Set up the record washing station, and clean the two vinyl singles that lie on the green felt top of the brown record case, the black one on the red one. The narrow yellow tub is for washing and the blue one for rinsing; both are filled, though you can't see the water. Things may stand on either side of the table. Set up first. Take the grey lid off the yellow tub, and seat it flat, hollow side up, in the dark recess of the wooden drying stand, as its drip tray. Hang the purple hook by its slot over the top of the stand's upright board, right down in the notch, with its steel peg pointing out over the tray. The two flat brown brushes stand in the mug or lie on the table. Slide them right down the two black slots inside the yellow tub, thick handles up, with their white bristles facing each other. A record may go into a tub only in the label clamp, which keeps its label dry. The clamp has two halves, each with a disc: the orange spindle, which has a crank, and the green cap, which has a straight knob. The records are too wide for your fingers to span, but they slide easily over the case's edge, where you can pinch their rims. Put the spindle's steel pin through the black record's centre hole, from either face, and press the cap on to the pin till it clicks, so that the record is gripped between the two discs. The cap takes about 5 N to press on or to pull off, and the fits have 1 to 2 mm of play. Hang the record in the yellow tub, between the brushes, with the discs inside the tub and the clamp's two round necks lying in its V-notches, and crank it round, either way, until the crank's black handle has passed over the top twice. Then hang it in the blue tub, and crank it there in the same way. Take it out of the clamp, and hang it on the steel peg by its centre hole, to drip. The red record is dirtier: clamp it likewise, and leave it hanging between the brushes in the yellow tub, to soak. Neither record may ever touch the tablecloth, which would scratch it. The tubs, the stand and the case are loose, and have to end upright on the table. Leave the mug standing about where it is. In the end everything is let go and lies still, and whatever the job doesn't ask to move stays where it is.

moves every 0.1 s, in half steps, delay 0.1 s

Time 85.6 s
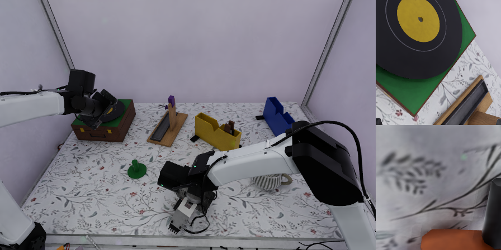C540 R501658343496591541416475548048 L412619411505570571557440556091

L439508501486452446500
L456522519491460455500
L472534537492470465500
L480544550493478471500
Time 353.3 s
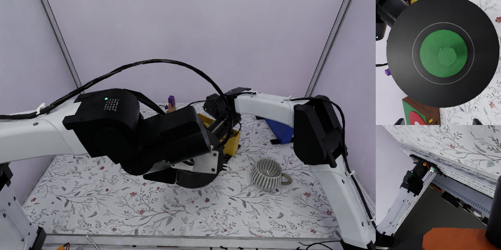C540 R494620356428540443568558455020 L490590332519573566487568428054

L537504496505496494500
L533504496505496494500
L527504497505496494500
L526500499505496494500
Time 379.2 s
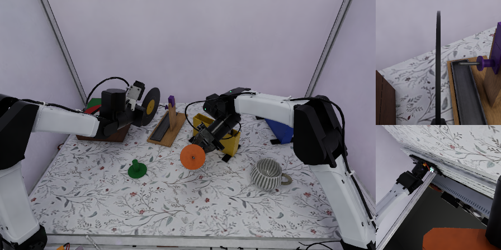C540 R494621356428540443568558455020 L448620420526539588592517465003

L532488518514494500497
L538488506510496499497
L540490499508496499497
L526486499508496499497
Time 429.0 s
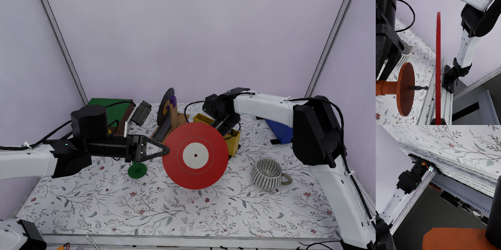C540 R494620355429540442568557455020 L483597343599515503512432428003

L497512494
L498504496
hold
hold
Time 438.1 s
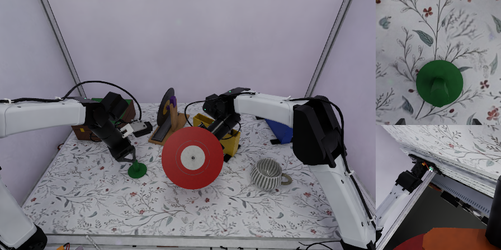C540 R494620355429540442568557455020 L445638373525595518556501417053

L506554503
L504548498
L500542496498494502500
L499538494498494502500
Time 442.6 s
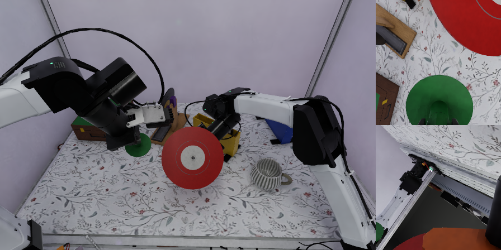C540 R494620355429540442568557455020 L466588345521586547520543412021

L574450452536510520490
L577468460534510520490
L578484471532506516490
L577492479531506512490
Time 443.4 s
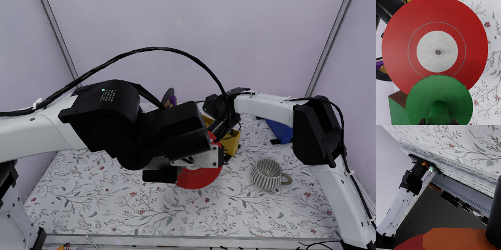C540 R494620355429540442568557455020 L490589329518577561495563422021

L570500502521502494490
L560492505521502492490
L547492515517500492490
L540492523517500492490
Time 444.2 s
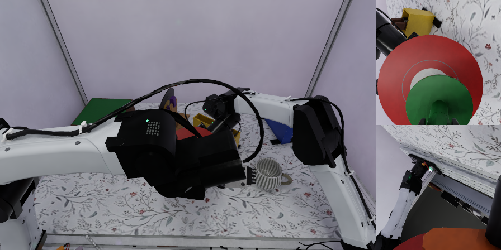C540 R494620355429540442568557455020 L503595328521572566492569428021

L495502540510498499490
L499486528509498495490
L500476518509500493490
L498472518509500493490
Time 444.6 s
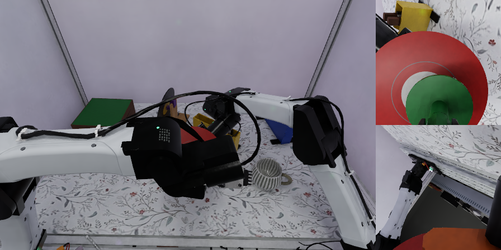C540 R494620355429540442568557455020 L503600331518572567491569428021

L496472516509498495490
L494472515509498495490
L494472513507498495490
L495476511507498495490
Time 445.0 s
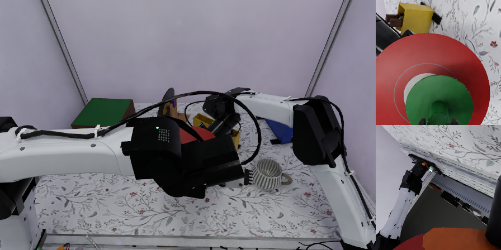C540 R494620355429540442568557455020 L503599332519571568491570429021

L497482510
L499494506
L502504502
L504506500
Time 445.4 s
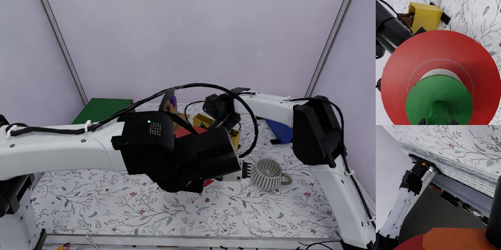C540 R494620355429540442568557455020 L502596333520569570493572431021

L504506498
L502506498
L502506498
L502506498
L502506498
L502506498
L502506498
L502506498
L502510502
L501514506
L501518510498498502490
L498522514
L497522510
L500522504
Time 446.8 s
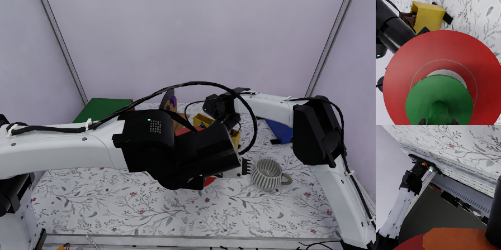C540 R494620355429540442568557455020 L502596335520568570495572431021

L500522500
L500522502
L500524504
L498522504
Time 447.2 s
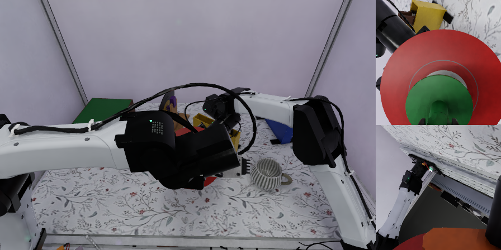C540 R494620355429540442568557455020 L502597336519568570495572431021

L499520508
L497520510
L497520510
L497516506
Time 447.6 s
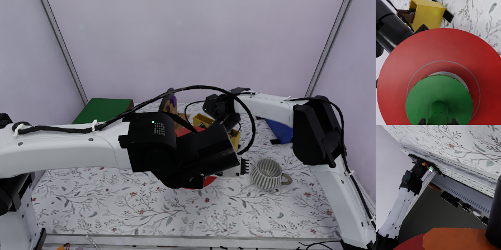C540 R494620355428540443568558455020 L502599337518568571495573431021

L498512504
L498508502
L498506500
L498506500
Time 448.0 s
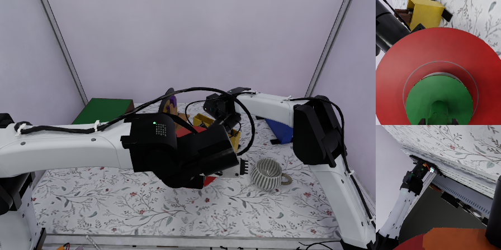C540 R494620356428540443568558455020 L502600338518569570494572431021

L498506500
L496504500
L496502498
L498498496
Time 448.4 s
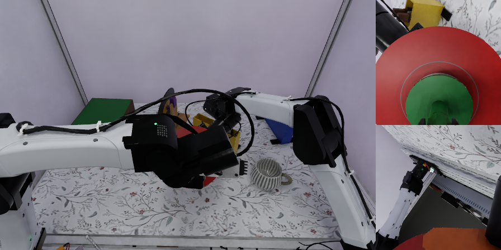C540 R494620356428540443568558455020 L502601339518569570493572431021

L499496494
L499494494
L496496496
L496496498
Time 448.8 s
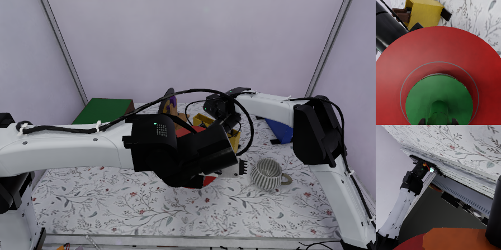C540 R494620356428540443568558455020 L502601339518569570493572431021

L496498498
hold
hold
hold
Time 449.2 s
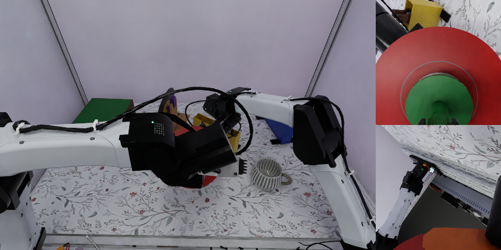C540 R494620356428540443568558455020 L502601338519570569494571430021

L499506506
L499514512
R497482488494500503490 L490524521503498506490
R497464475487498509490 L483534524503496512490
R494448465483496512490 L477540526502494518490
R495432457478496516490 L471544529499494522490
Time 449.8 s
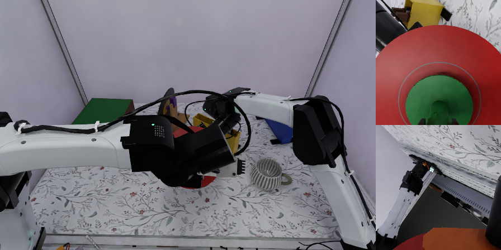C540 R494620356428540443568558455020 L501602340519569570494572431021

R492418449474494517490 L464554534501492526490
R492410445476494519490 L457562537501490530490
R492408447474494519490 L458560535501490530490
R494410447474494519490 L460560536501490530490
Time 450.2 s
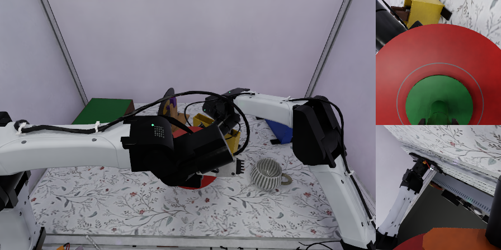C540 R493620355428539442568557454020 L501603340518569570494572431021

R494410447476494519490 L460558534501490530490
R494412449478492518490 L460558534501490530490
R496426461482494514490 L469548527499492526490
R499440474486498513490 L476538517500496520490
R502452482489498509490 L485528512500496516490
R501462488491500507490 L489522509500498514490
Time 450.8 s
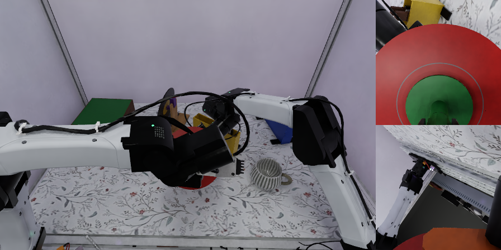C540 R493620355428539442568557454020 L501603340519569570494572431021

R503464488491500507490 L489520507501498512490
R503472492493500505490 L494514503501500510490
R504478496496500504490 L496512502501500508490
R504482500498502504490 L498508500501500506490
R506486503500502502490 L500504498
R506486503 L500506500
R505492507 L502502500500500504490
R507498511502502500490 L504498498500502502490
R507500513 L506496497
R507500513 L506496497
R507500511 L506496497
R505500511 L506496497
R505500509 L506496497
R505500509 L506496497
R505502509 L506496497
R503502508 L506498497
R503506508 L506502499
R503508508 L504506498
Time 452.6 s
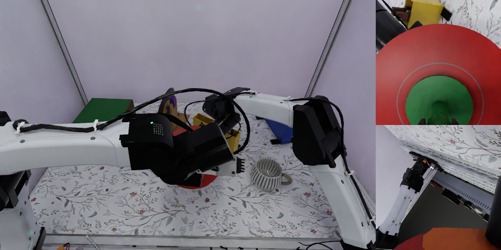C540 R493619355428538442568557454020 L501602340519569569494571430021

R503508508 L504506498
R503508508 L504504498
R503508506 L504504498
R503508506 L504504500
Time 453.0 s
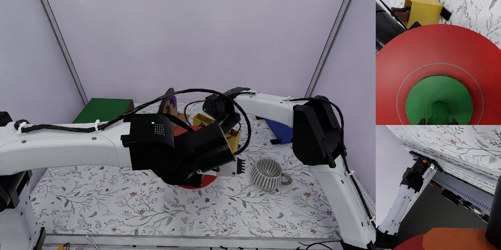C540 R493619355428538442568558455020 L501602340518569570493572430021

R503508506 L502504498
R502506504
R502506504
R502506504
R502506504
R502506504
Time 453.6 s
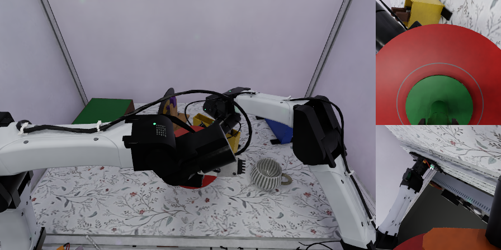C540 R494620355428539442568558455020 L501602340518569570493572431021

R502504504
R500504504
R500504504
R500504504
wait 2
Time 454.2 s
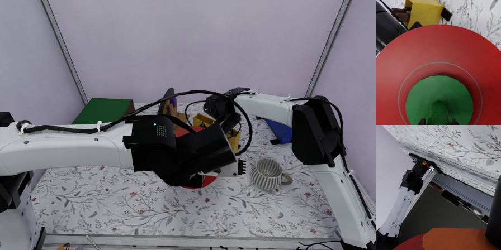C540 R494621356428540443568557454020 L502602340519569570493572431021

R493488489 L495502506
R492482485 L493504507
R492482485 L493504505
R495484487 L493502505
R494480485 L492508515
R492476479495498506490 L489512523500496502490
R491460471491496509490 L483522524499496506490
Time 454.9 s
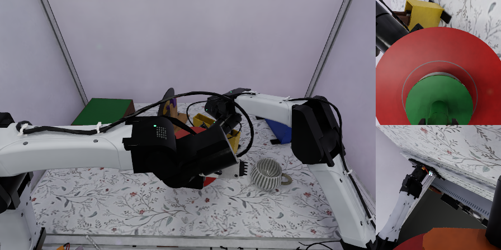C540 R495623358428541444568557454020 L502602339519569570493572431021

R490446461485496510490 L479524524501496510490
R492430451480494514490 L473528521500496516490
R490414443476492517490 L467534524502494520490
R489402436473492521490 L461540528501492524490
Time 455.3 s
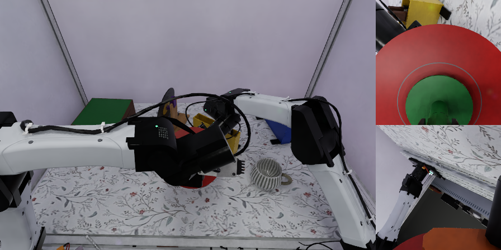C540 R494622357428540443568557455020 L501605342518569570493572431021

R490394432471492521490 L456546531501490528490
R490394432471492521490 L456544529501492528490
R490394432471492521490 L456544529501492528490
R490394432471492521490 L456544529501492528490
R490396432471492521490 L456544529501492528490
R492408443476494517490 L463538522501494524490
R495420455480496516490 L470530515502496520490
R498432466482496514490 L476524513502496516490
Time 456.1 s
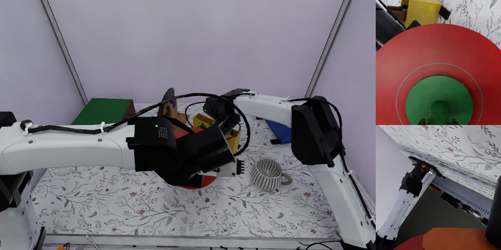C540 R494622356428540443568558455020 L501604341518570570493571430021

R499446474485498510490 L481520512502496514490
R497448475487498511490 L480524514502496514490
R498456482489500509490 L485518512503498512490
R500464486491500509490 L487514511501498510490
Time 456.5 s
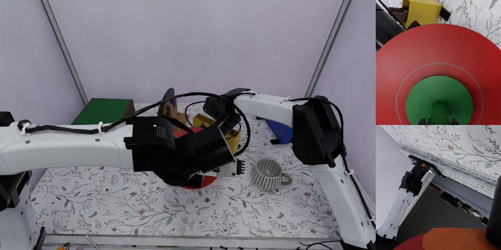C540 R494621356429540443568557455020 L501604341519569569493571430021

R499466488491500507490 L489514509501498508490
R499470492493500507490 L491510507501498508490
R501474494495500506490 L493508505501500506490
R500478496495502506490 L495506506
R500482498 L496504504502500504490
R502486502498502504490 L498502502
R502488502 L500500502502500502490
R502488504 L500498502
R502488504
R502488504 L498498504
R502488504 L498500504
R502488504 L498498504
R502488504 L498498504
R502490504
R502490504
R502490504
R502490504
R502490502
R502492504
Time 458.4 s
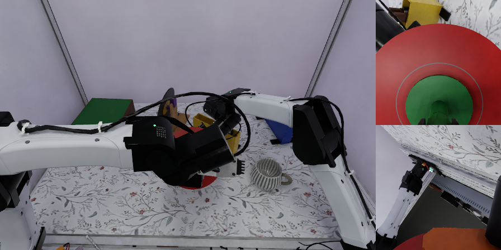C540 R494621355428540443568557455020 L501604341519569569493571430021

R502492504
R502492504
R502494502
R502494502
R502494502
R500496502 L500504500
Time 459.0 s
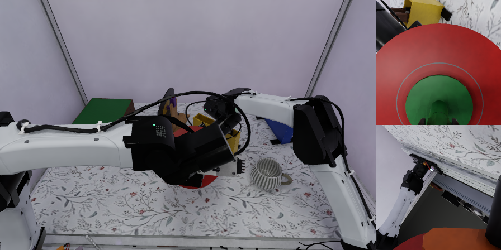C540 R494620356428539443568557454020 L501603341519569570493572431021

L500506500
L500506500
L500504500
R500500502 L500502496
L500500496
L499500494
R500502502 L499500494
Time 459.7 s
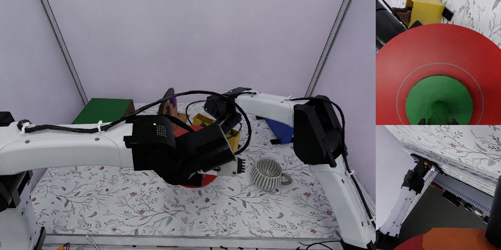C540 R494620356428539443567558454020 L501603341518569570493572431021

R500504502 L499500492
R500506502 L499500492
R500508502 L499500490
R500510502 L499500490
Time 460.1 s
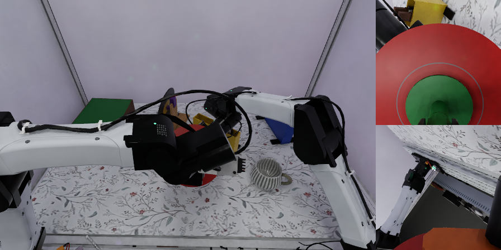C540 R494619356427538443567559454020 L501602341518568571493573432021

R500510500 L499500488
R500512500 L499502488
R500514500 L499504488
R500514502 L499504488
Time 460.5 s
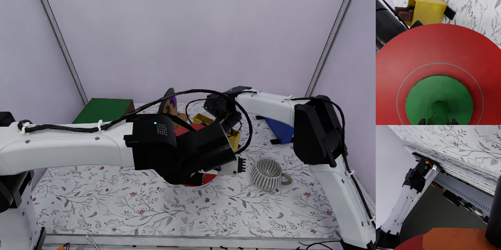C540 R494619356427538443567559454020 L501602341518568571493573432021

R500514500 L499504488
R500514500 L499504490
R500512502 L499504490
R500512502 L499502492
R500512502 L499504492
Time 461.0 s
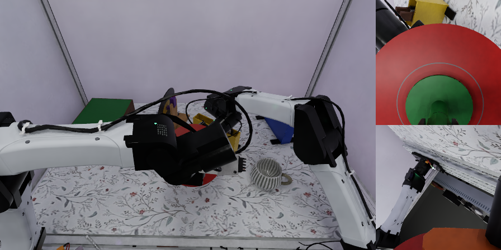C540 R494619356427538443567559454020 L502602341518568571494573432021

R498512502 L501504492
R498512502 L501504494
R500512502 L501502494
R500510504 L500502496
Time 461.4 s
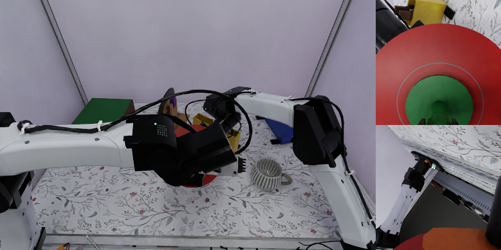C540 R494619355428538442567558454020 L501602341517568571494573432021

R500508504
R502508504
R502508504
R502506504
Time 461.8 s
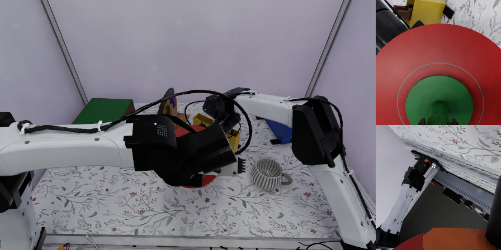C540 R493619355428537442567558454020 L501602341517568571494573432021

R502506504
R502506504
R502506504
R502506504
R502506504
R502506502
R502506502
R502506502
R502506502 L500500498
R502506502 L500498498
R502506502 L500498496
R502506502 L500498496
R502506502 L500498496
R502506502 L502496496
R502506502 L502496496
R502504502 L502496496
R502504502 L502496496
R502504502 L504496498
R502504502 L504496498
R502502502 L504496498
R502502502 L504496498
R502502502 L504496498
L502496500
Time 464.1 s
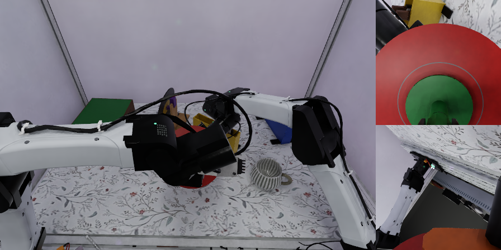C540 R493620355428538442568557454020 L501602340517569570493572431021

hold
R500494500 L499500510
R500494500 L499500510
R500494500 L499500510
R498494498 L499494506498496496490
R498494500 L502488500496496496490
R498494498 L502486498496496496490
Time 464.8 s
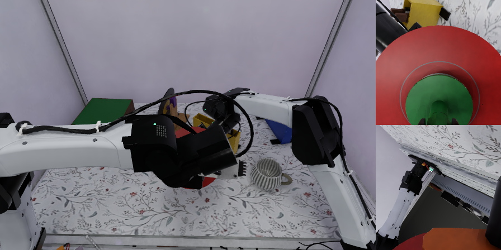C540 R494621356429540442569557454020 L501601339518569570492572431021

R498494498 L502486496
R497494494 L500492498
R495494493
R495494493 L497502508
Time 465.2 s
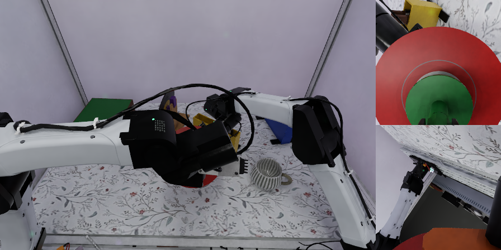C540 R494621356428540443568557454020 L502600338519571568492570429021

R497494492 L496508518
R497496492 L497510526502494498490
R497498492 L496514532504494498490
R495494487 L494518536506494499490
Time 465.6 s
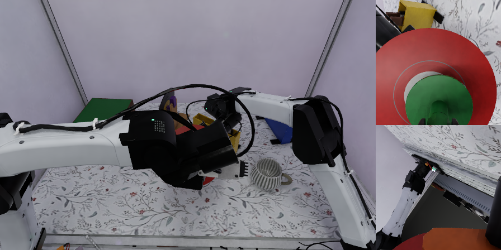C540 R494620357427538443567558453020 L502601336519573566491568427021

R496492485498496500490 L491522539506494501490
R493474473490496503490 L483526542506492505490
R492452461483494506490 L475526545505490509490
R490430450481492510490 L466532550507486513490
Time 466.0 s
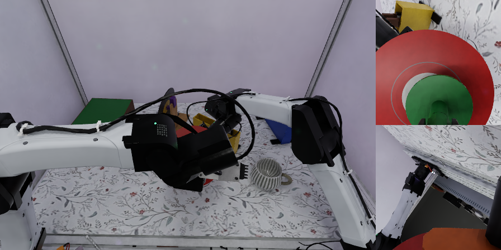C540 R494622358427539444567558453020 L502603337519573566490568427021

R487412440474492513490 L459540556506484519490
R486400432472490517490 L451550561505482523490
R484388426470488519490 L444558566507482527490
R484388426470488519490 L444556564507482527490
R484390426470490519490 L444556564507482527490
R484390426470490519490 L444556564505482529490
